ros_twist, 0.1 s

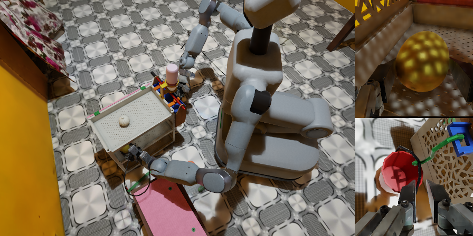R 351 -84 179, 10 70 -71, 75 41 52, 15. L 607 319 221, 86 -38 -35, -40 -91 0, 60. Camera 208 707 1366, 9 -49 -87, -98 -18 0

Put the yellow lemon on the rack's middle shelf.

right_twist: {linear: {x: 0.000, y: 0.000, z: 0.000}, angular: {x: 0.00, y: 0.00, z: 0.00}}
right_gripper: {position: 0.016}
left_twist: {linear: {x: 0.000, y: 0.000, z: 0.000}, angular: {x: 0.05, y: -0.06, z: 0.00}}
left_gripper: {position: 0.082}
